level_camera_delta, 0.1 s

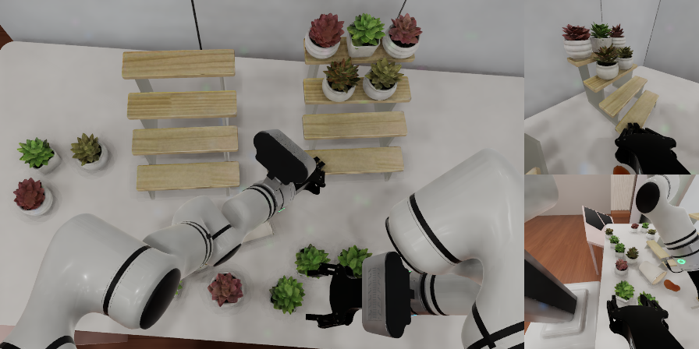R 102 755 60, -65 76 4, 7 1 100, 63. L 119 795 304, 53 64 55, 72 0 -70, 7. Camera 850, 2 94 34, 100 -2 0

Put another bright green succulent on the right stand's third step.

R492508501501500500501 L497507494498500502501
